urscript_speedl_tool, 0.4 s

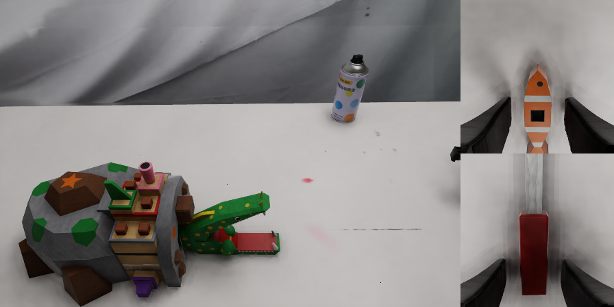R 452 454 367, 0 100 -1, 93 -1 -36, 45. L -506 452 187, 0 100 -1, -20 1 98, 44. Camera 471, -3 68 73, 100 5 0

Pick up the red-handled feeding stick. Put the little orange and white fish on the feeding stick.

speedl(in_tool([-0.001, 0.000, 0.000, 0.01, 0.02, 0.01]), a=5) # right
rq_move(167) # right
speedl(in_tool([0.000, 0.000, 0.000, 0.00, 0.00, 0.00]), a=5) # left
rq_move(167) # left
